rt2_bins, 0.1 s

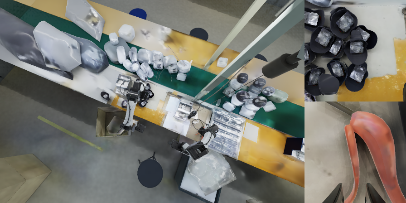R 226 -386 43, 10 -2 -99, -28 -96 -1, 24. L 278 301 301, 46 -2 -89, 0 -100 2, 98. Camera -29 76 1343, 25 10 -96, 42 -91 2

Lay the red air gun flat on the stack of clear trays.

0 128 128 124 128 128 128 196 128 128 128 128 128 128 0
